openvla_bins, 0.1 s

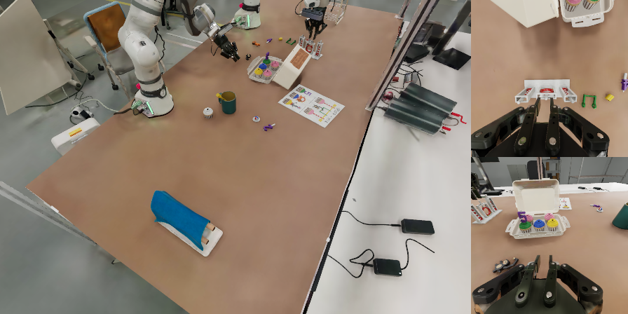R 6 -604 1440, 67 71 20, -57 67 -47, 25. L 477 -745 1450, 2 58 81, -77 -50 38, 25. Camera 858, -3 -59 -81

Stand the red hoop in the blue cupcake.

128 128 128 128 128 128 72 128 129 129 128 128 128 70
